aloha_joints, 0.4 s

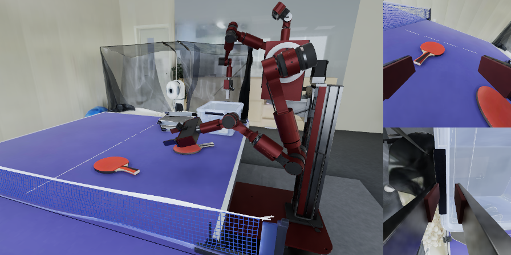R joints 22 108 -128 -104 77 -47 -68, 355 -515 224, 0 7 -100, 6 100 7, 22. L joints -69 -96 106 -141 19 51 -23, 473 412 163, 94 -2 -34, 8 -96 28, 92. Camera 89 1238 482, 31 -91 -29, -95 -32 0
[-1.200, -1.678, 1.849, -2.457, 0.329, 0.889, -0.396, 1.00, 0.378, 1.878, -2.243, -1.810, 1.337, -0.826, -1.181, 0.24]

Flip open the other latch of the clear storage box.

[-1.203, -1.671, 1.845, -2.461, 0.323, 0.895, -0.398, 1.00, 0.371, 1.875, -2.241, -1.807, 1.345, -0.822, -1.181, 0.23]
